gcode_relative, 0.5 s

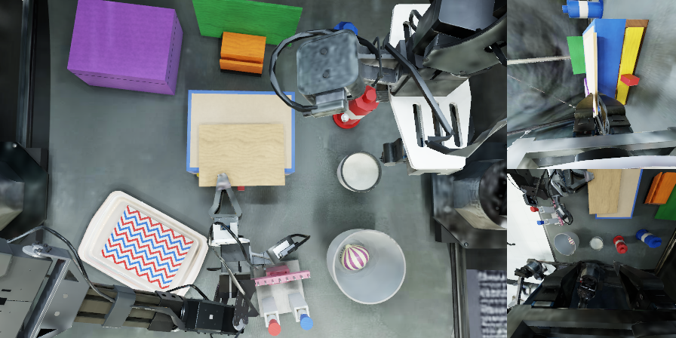R 77 -163 316, -17 -1 -99, 99 -2 -17, 61. L 27 34 99, 98 2 -20, -20 0 -98, 7. Camera -5 -1 700, 8 -3 -100, 0 -100 3

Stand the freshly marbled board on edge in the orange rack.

T1 G91 G1 X-0.7 Y-0.9 Z0.0 A0.0 B0.0 C0.0 S62.0
T2 G91 G1 X26.7 Y5.1 Z40.7 A1.0 B-4.5 C-0.7 S0.0
